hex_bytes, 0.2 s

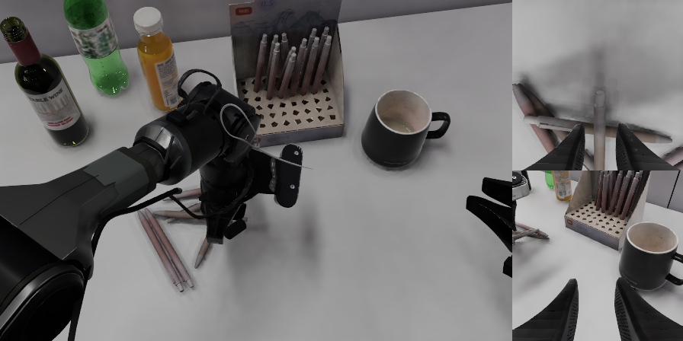R 264 528 268, -66 36 66, 70 1 71, 25. L -39 638 305, -2 100 3, -15 3 -99, 22. Camera 697, 0 87 50, 100 0 0

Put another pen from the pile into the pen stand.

800800800800800800C018097F888D7F481E7FBC8C
